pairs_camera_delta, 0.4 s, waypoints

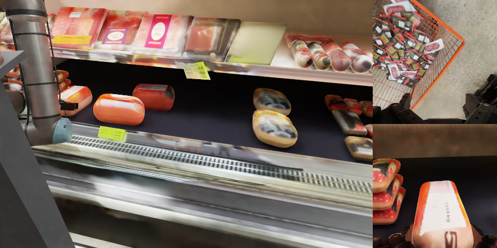R -462 -78 963, 28 -5 96, 95 18 -27, 88. L -640 -87 -394, -47 78 42, 14 54 -83, 87. Camera 508, 0 -83 -55

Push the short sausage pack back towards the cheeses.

R: position x=-14 y=-16 z=-110 rotation rx=-0.1 ry=+0.0 rz=+0.0 | L: position x=+0 y=+0 z=+0
